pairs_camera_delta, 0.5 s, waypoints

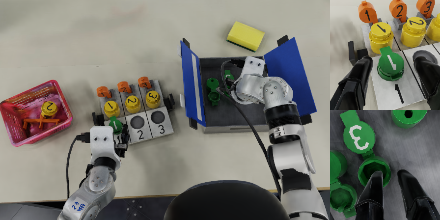R 202 -46 741, 8 1 100, 94 33 -8, 20. L -131 47 664, 1 -67 74, 100 1 -1, 45. Camera 682, 0 -41 -91

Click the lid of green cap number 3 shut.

R: position x=-1 y=+0 z=+1 rotation rx=+0.3 ry=+0.0 rz=-0.2 grip=-20 | L: position x=-1 y=-1 z=-1 rotation rx=+0.0 ry=-0.3 rz=-0.2 grip=-1
